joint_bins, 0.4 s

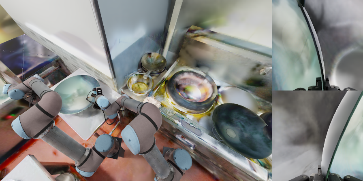R joints 146 -51 91 -177 -94 63, 380 486 135, 48 55 -68, -2 78 62, 6. L joints 155 -43 56 -82 -128 55, 334 886 142, 44 -52 -73, -14 76 -63, 7. Camera -82 24 1027, 55 10 -83, 18 -98 0

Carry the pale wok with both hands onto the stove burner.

128 124 128 132 128 128 0 128 125 128 131 128 128 1
